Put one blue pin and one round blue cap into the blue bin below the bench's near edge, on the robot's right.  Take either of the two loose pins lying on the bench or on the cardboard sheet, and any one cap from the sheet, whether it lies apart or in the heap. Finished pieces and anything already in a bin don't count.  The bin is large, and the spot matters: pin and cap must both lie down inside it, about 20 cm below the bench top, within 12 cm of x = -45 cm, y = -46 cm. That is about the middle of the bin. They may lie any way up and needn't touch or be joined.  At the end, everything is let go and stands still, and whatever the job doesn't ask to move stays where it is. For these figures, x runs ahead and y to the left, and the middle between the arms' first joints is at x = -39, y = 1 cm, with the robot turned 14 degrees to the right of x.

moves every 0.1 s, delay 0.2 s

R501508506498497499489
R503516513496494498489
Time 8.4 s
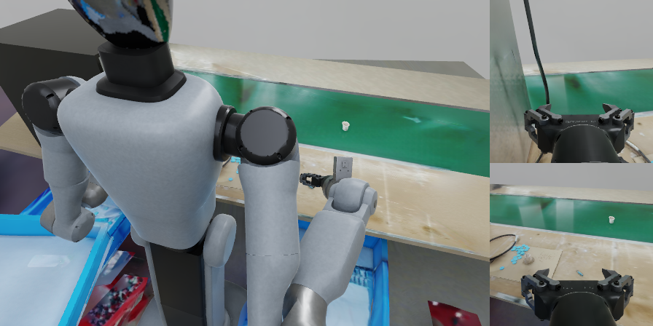C543 R560662416502557582600503496102e515625279 L443665514540529587591500458102e379656364

R505527520491487497474e570499512
R506533524488482495480e593492521
R509536526485478493469
R508537525484477493479
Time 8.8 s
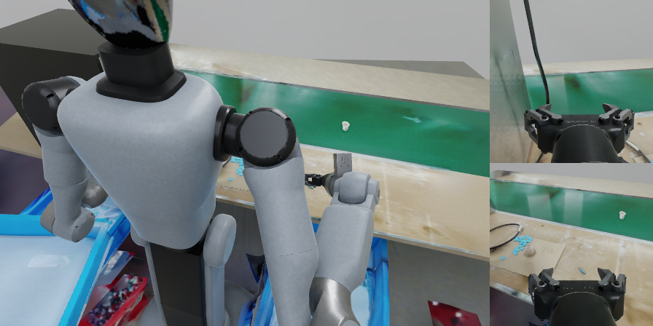C543 R561672423491566575599499513077e535624285 L443665514540529587591500458102e379656364

R510535526484476493469
R510536524483476493479e588460569
R513536524485479492479e571463573
R514537522486481493489
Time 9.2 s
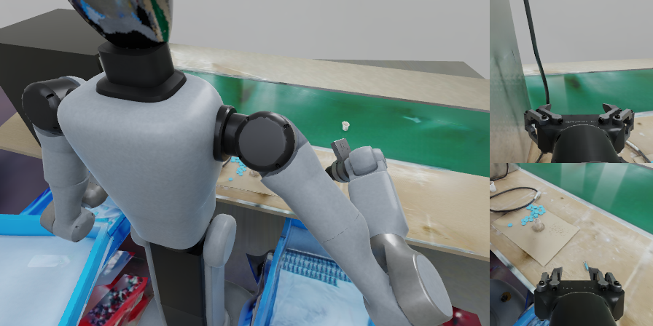C543 R562686433475581552589498546042e569617305 L443665514540529587591500458102e379656364

R511535521489486495494
R511530523494491496500
R504522517497496499500
R503516511
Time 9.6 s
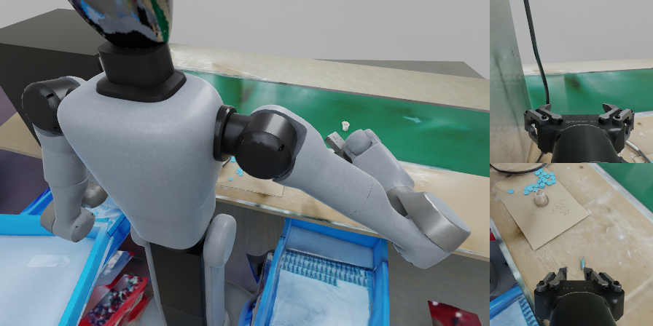C543 R566700441473590533576500565032e584614327 L443665514540529587591500458102e379656364

R503508506
R501503502
hold
hold
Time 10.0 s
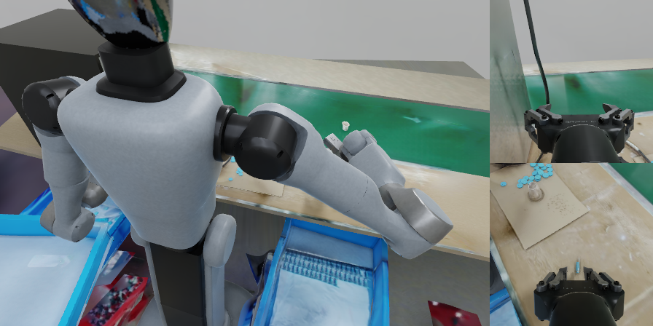C543 R567704443472591532576501565032e583618333 L443665514540529587591500458102e379656364

hold
R501502502
R501504504
R501506504
R501506504
R502504502
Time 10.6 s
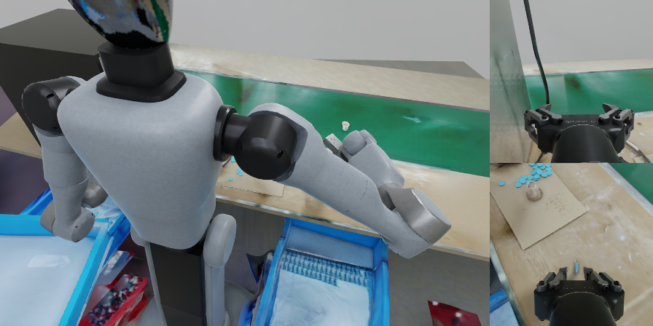C543 R567705445472591532576501565032e583619333 L443665514540529587591500458102e379656364

R501505501
R501506500
R500507500
R500505500
